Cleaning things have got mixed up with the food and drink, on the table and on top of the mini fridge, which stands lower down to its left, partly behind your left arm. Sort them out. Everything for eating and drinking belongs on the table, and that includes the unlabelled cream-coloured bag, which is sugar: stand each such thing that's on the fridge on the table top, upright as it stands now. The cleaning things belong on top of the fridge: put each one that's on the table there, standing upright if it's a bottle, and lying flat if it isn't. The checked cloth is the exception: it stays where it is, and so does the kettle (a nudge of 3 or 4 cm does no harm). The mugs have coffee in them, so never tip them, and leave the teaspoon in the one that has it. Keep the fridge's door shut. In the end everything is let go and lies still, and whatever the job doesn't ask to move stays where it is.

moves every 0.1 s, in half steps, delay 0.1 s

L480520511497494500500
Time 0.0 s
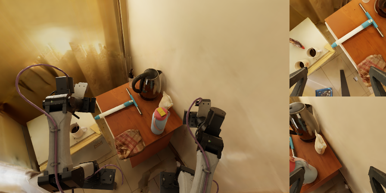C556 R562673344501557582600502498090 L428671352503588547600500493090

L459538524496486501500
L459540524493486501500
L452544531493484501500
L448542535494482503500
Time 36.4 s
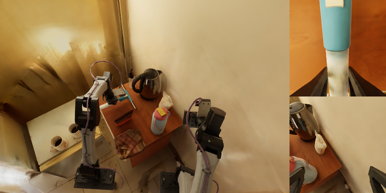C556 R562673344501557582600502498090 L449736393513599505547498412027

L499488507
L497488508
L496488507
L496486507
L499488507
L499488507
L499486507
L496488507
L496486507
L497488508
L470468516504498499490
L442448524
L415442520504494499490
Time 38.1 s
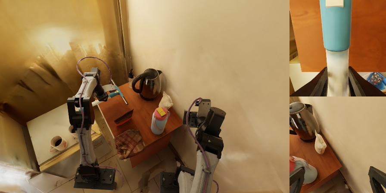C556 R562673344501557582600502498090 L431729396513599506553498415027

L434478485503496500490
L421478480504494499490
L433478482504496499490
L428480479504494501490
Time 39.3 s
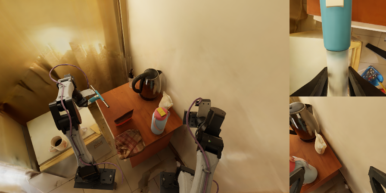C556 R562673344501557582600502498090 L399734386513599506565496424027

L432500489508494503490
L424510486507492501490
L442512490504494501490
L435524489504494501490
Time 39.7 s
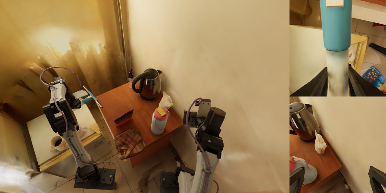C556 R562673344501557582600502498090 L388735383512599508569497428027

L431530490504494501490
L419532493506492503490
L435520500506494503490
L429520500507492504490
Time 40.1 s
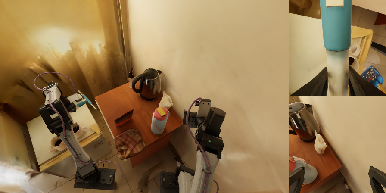C556 R562673344501557582600502498090 L379743380513599507573495431027

L429522500507492504490
L421532497507490504490
L438526500507494504490
L436532496506492503490
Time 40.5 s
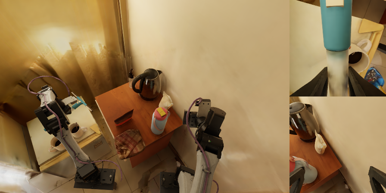C556 R562673344501557582600502498090 L369749378512599508576496435027

L436532499506492503490
L425542502507492504490
L442532502507494504490
L443538494506492503490
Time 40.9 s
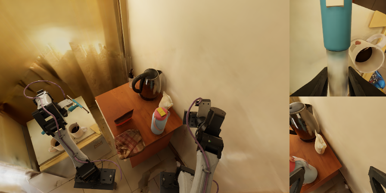C556 R562673344501557582600502498090 L361757377512599509579496439027

L443540494504492504490
L435550500506492506490
L448540499506494506490
L450546493504494504490
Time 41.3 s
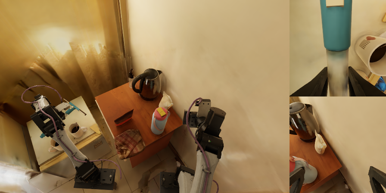C556 R562673344501557582600502498090 L354766375511599510582496443027

L453548493504492504490
L445560496506492506490
L456548496506494506490
L462552493504492504490
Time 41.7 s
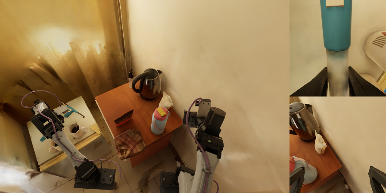C556 R562673344501557582600502498090 L349776373511599510584496446027

L467552499504492504490
L466556503506492506490
L470548501506494506490
L475540500504494504490
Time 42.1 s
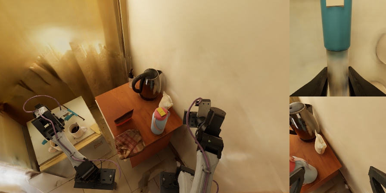C556 R562673344501557582600502498090 L348787372511599510585496448027

L476528504506496506490
L476522510506496506490
L479518507506496506490
L480514506504496504490
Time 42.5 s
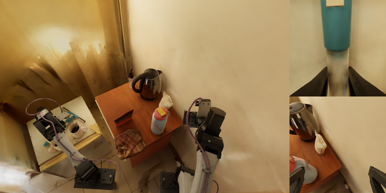C556 R562673344501557582600502498090 L347792372510599511586497449027

L483512506504496504490
L483510506504496504490
L486514503
L486516500
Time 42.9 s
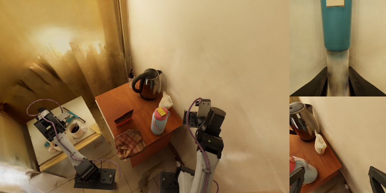C556 R562673344501557582600502498090 L346794373509599513586499449027

L489518497
L492516494
L494514492
L496514493
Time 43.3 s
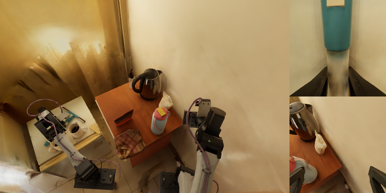C556 R562673344501557582600502498090 L345795373508599513586500449027

L496514493
L494514492
L496514493
L496514490
L496514490
L497514492
L496514490
L496514490
L496514490499498499538
L497514492499498499538
L496514490499498499532
L494510492
L493504493
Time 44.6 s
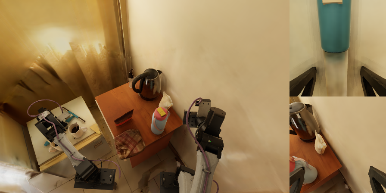C556 R562673344501557582600502498090 L345796373509599513586499449064

L493504493
L496504493
L493474487
L490444482
L487402476
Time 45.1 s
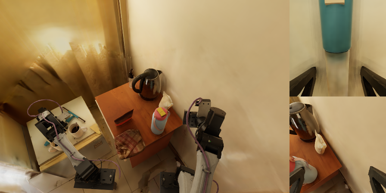C556 R562673344501557582600502498090 L346796372509599513586498449064

L479360476
L467330476510502504500
L467362487513502507500
L479372473516504504500
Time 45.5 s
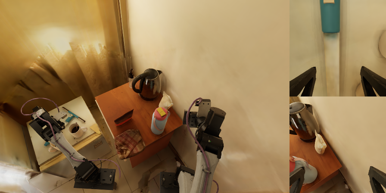C556 R562673344501557582600502498090 L344778368509599514587499450064

L493398453514506500500
L503404432516508499500
L494408426518508501475
L487414431521508504475
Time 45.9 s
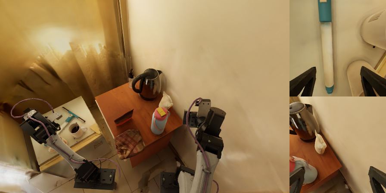C556 R562673344501557582600502498090 L346768357514598517586496449054

L487428442521510507486
L489448438518512504500
L489460438517512503500
L484466439516510504500
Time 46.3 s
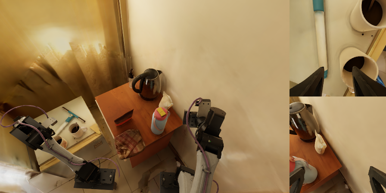C556 R562673344501557582600502498090 L345762346516596523585499447040

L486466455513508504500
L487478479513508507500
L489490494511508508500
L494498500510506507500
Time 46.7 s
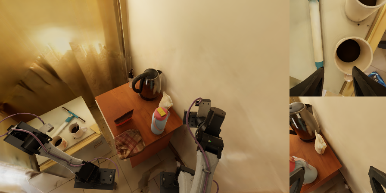C556 R562673344501557582600502498090 L344763338517595526584500446040

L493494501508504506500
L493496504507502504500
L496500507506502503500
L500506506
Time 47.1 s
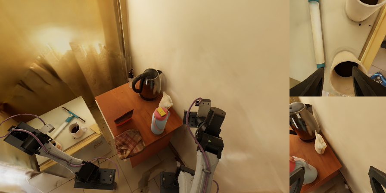C556 R562673344501557582600502498090 L343763339515595528583503445040

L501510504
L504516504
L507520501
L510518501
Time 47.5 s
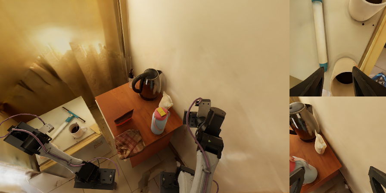C556 R562673344501557582600502498090 L342764340513595529583505445040

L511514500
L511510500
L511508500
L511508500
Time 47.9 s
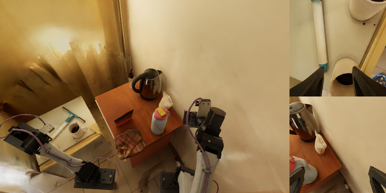C556 R562673344501557582600502498090 L342765340513595529583505445040

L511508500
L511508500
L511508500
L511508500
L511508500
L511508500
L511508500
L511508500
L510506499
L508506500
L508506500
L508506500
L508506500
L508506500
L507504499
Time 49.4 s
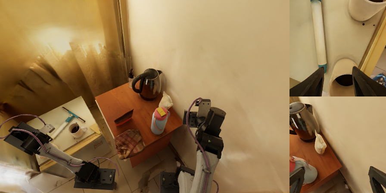C556 R562673344501557582600502498090 L343766340514595529583505445040

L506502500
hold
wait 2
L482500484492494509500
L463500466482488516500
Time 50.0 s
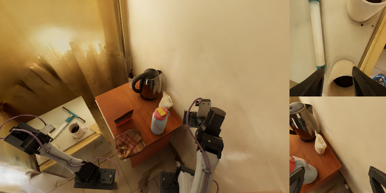C556 R562673344501557582600502498090 L344766340515594529583504445040

L446502452472480523500
L433500442463474528500
L425506442458472528500
L422512445456472527500
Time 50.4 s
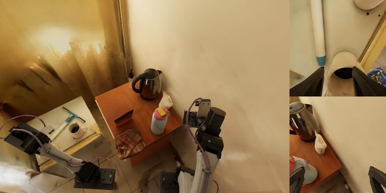C556 R562673344501557582600502498090 L339768335505598518587504450040

L432510458466478523500
L452522466475482517500
L470530473482488510500
L472532483486490511500
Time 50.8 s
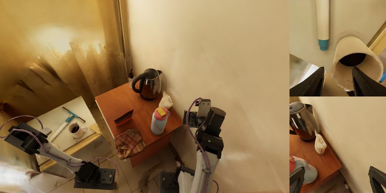C556 R562673344501557582600502498090 L333772331498600506590504457040

L472522489490492510500
L470512493492494511500
L470508496494496511500
L469508497494496511500
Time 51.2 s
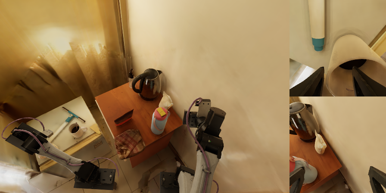C556 R562673344501557582600502498090 L333777330498600503591503458040

L475510497496498510500
L475504497496498510500
L475504497496498510500
L475504497496498510500
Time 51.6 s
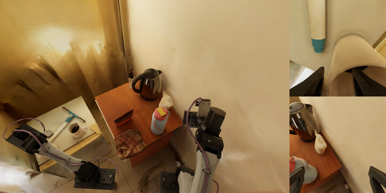C556 R562673344501557582600502498090 L332779330497600503591504459040

L476508496496498507500
L479504496496498507500
L476496496494498508500
L476492496496498510500
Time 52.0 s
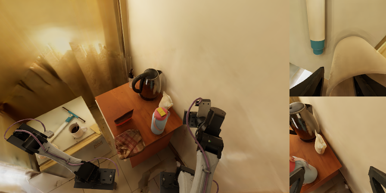C556 R562673344501557582600502498090 L332781330498600503591503459040

L476490496496498510500
L477490497494498508500
L480490494496498507500
L480490494496498507500
